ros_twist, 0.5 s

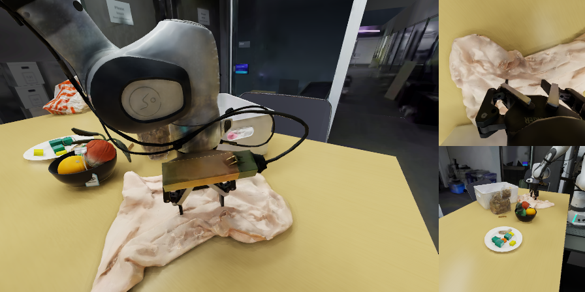R 401 -173 29, 2 0 -100, -64 77 -1, 88. Camera 153 -347 341, 79 40 -46, 44 -90 -2

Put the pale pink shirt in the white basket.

twist: {linear: {x: -0.001, y: 0.000, z: -0.002}, angular: {x: 0.00, y: 0.00, z: 0.02}}
gripper: {position: 0.026}
